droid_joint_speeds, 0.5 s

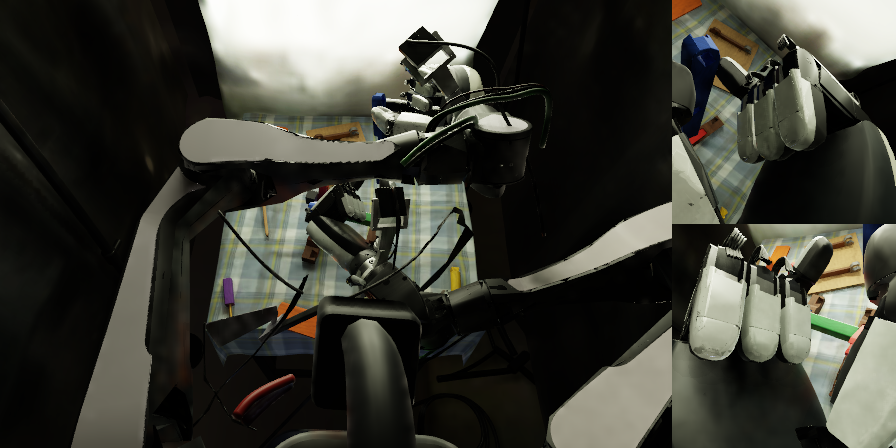R joints -31 -78 25 66 59 103, 382 -21 216, 85 -43 -29, -36 -90 26, 26, tips 45 98 67, 46 46 72, 24 75 6, 38 73 -9, 50 73 -26. L joints -5 -117 76 59 88 66, 461 -34 284, 15 70 -70, 85 -46 -28, 18, tips 38 -94 71, 39 -49 73, 23 -73 11, 38 -73 -4, 48 -73 -18. Camera -12 25 755, 50 1 -86, 3 -100 1

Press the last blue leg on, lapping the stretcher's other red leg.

[0.02, -0.01, 0.07, 0.04, -0.02, 0.01, 0.68, 0.000, 0.000, 0.000, 0.000, 0.000, 0.000, 0.000, 0.000, 0.000, 0.000, 0.000, 0.000, 0.000, 0.000, 0.000, 0.00, 0.00, 0.00, 0.00, 0.00, 0.00, 1.00, 0.000, 0.000, 0.000, 0.000, 0.000, 0.000, 0.000, 0.000, 0.000, 0.000, 0.000, 0.000, 0.000, 0.000, 0.000]
